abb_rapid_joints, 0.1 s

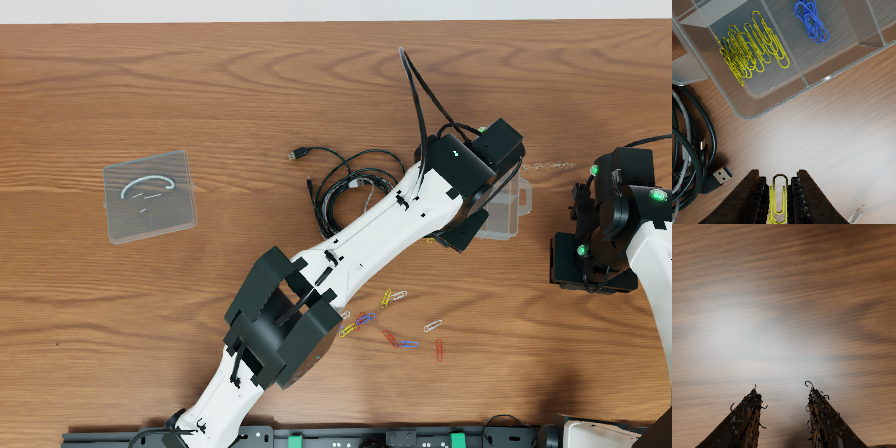R joints -5 84 61 -68 -1 1, 236 -274 111, -2 0 -100, -14 -99 0, 17. L joints -49 129 117 -70 -1 -11, 319 -96 101, 10 -7 -99, -60 -80 0, 7. Camera 41 30 897, 34 3 -94, 1 -100 -3
T_ROB_R: MoveAbsJ [-4.9,84.2,61.2,-68.0,-0.7,1.4], vmax, fine, tool0;
T_ROB_R: g_MoveTo 17.2;
T_ROB_L: MoveAbsJ [-48.9,129.3,117.1,-70.4,-0.9,-10.7], vmax, fine, tool0;
T_ROB_L: g_MoveTo 7.0;

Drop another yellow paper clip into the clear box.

T_ROB_R: g_MoveTo 18.1;
T_ROB_L: MoveAbsJ [-47.4,138.3,129.1,-74.3,-3.4,-20.6], vmax, fine, tool0;
T_ROB_L: g_MoveTo 0.0;
